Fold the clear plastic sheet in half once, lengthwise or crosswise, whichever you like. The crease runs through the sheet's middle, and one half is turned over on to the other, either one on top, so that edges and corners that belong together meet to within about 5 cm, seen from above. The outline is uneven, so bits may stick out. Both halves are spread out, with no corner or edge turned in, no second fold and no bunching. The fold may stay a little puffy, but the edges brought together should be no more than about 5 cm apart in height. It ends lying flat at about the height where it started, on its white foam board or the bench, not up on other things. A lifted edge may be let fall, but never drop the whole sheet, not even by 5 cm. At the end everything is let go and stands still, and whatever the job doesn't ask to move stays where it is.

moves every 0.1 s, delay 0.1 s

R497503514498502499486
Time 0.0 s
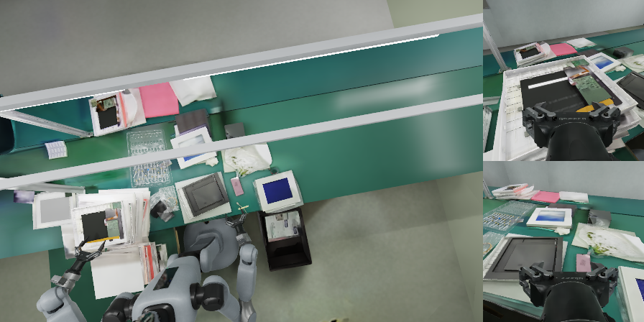C585 R480815199466559573591500542102e499776055 L282779163517560578598501479102e310743025

R495507529495504497486
R490505537496504496490e582477549
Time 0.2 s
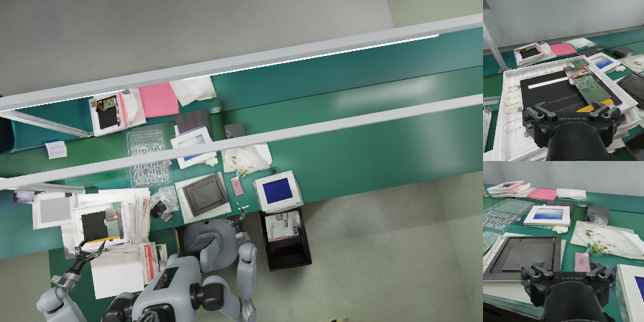C585 R480817200468561573592501540098e499777056 L282779163517560578598501479102e310743025

R492505521497501497500
R492512517494501496486e562466545
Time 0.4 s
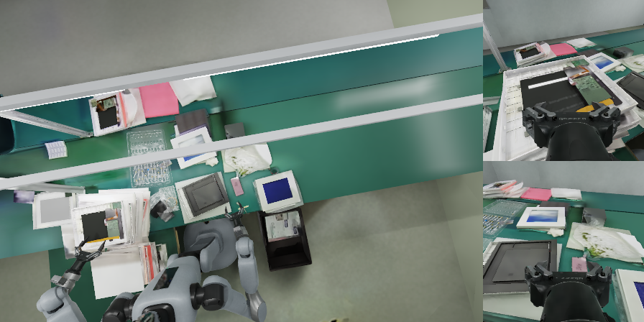C585 R479816210473563573593499536089e517773067 L282779163517560578598501479102e310743025

R494511527494504497486e564467565
R492511532494502495490
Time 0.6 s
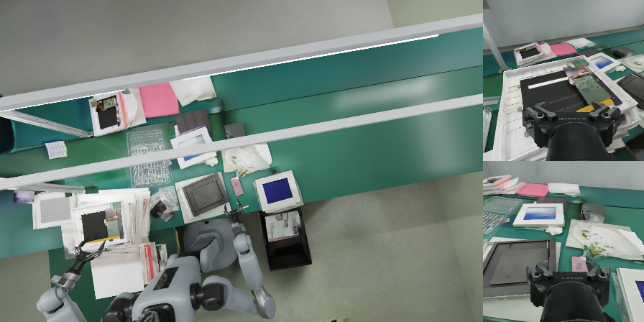C585 R478818212475565572595500533085e526769073 L282779163517560578598501479102e310743025

R495507520497501496500
R495505522497501496485e520488549
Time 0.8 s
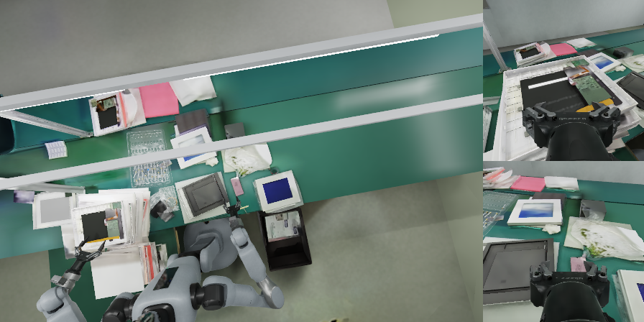C585 R476820219479569569595499530075e537764088 L282779163517560578598501479102e310743025

R494509529495504497486e522486565
R496506537495504495490
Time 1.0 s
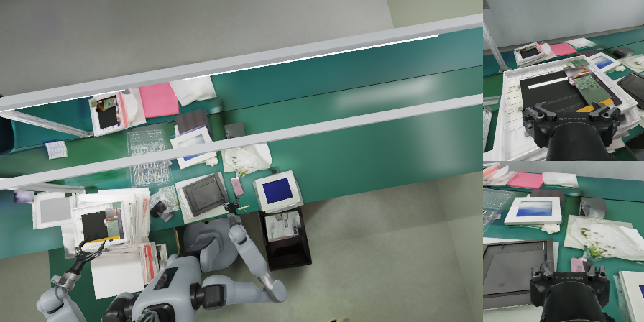C585 R475822222481571567596499529071e540762096 L282779163517560578598501479102e310743025

R497505523497502497500
R497503525498502497486e503494543
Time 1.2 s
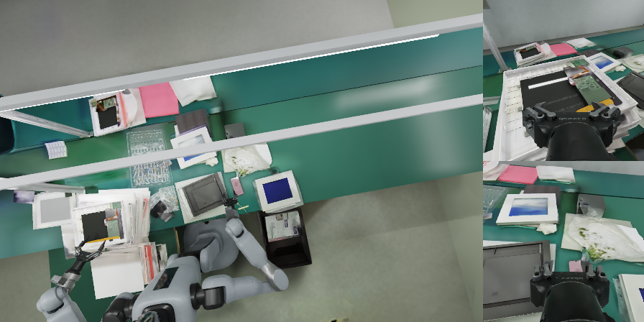C585 R474823229485575565597497526062e543761111 L282779163517560578598501479102e310743025

R495508529495505496486e500493556
R497505538496505495490
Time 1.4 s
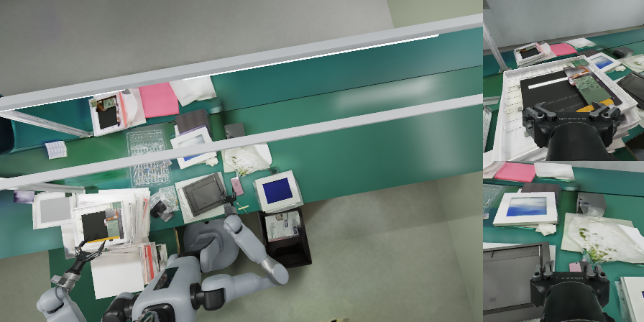C585 R472824233486576563597497525057e544760118 L282779163517560578598501479102e310743025

R497502525498502497500
R497504524497503498486e494496536
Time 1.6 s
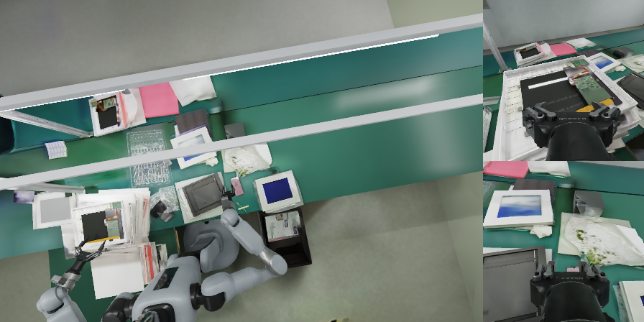C585 R472825241492579561598493521048e542760132 L282779163517560578598501479102e310743025

R495509529495504497486e489494548
R497507538496505495490
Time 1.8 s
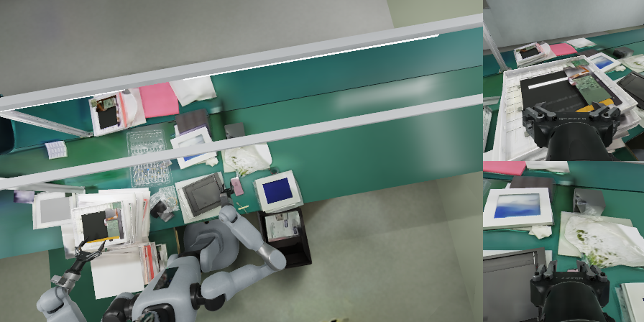C585 R470827245495581558598493519040e541760139 L282779163517560578598501479102e310743025

R497504525497503497500
R496507524497503498494e488496530
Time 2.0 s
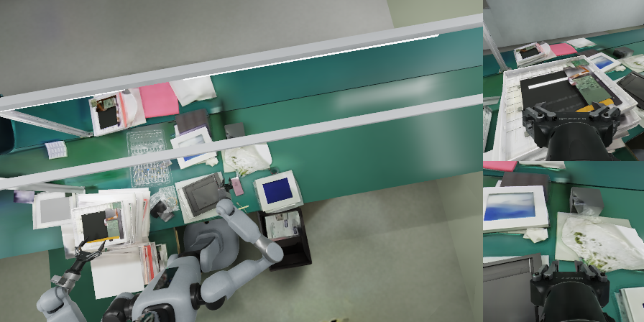C585 R470828250498583556598491516034e538760147 L282779163517560578598501479102e310743025

R497512529496504497494e483496537
R495513535496504496500
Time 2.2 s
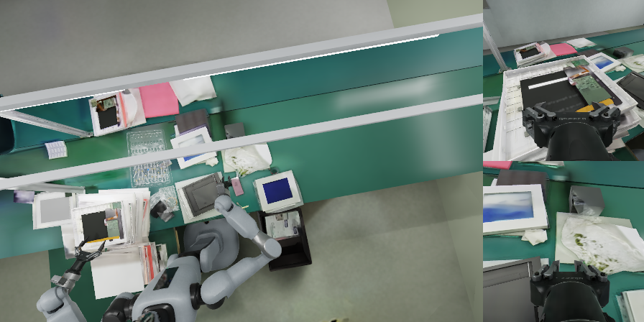C585 R469831256501584554599490514031e535759155 L282779163517560578598501479102e310743025

R498507523498503497500
R498510522498503498500
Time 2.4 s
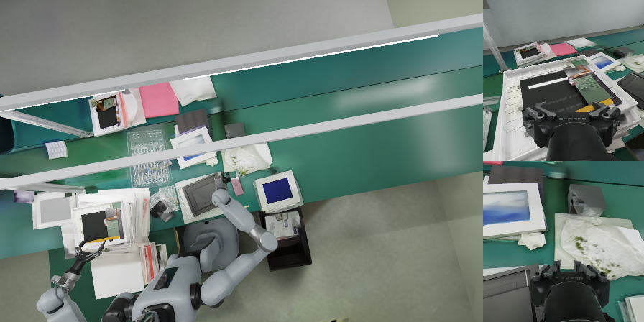C585 R467833262504586552599488512028e531759162 L282779163517560578598501479102e310743025

R497516527497503498500e480495530
R496516530496503498500e476493533
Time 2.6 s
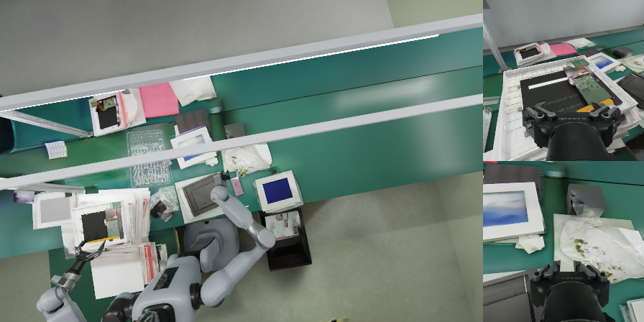C585 R467835266506586550599487510028e528759167 L282779163517560578598501479102e310743025

R499509521498503498500
R499508517498503498500
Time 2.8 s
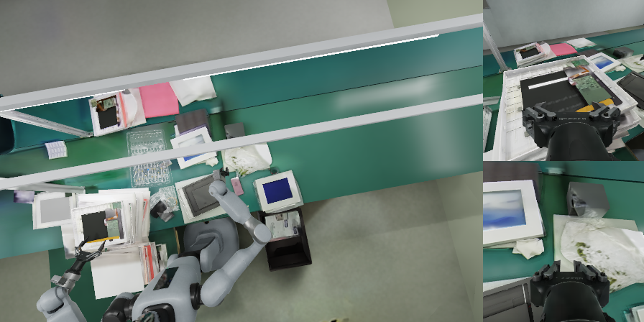C585 R466838271507587548599487509028e524758172 L282779163517560578598501479102e310743025

R498510515498502498500e485492519
R499509516498502498500e486488519
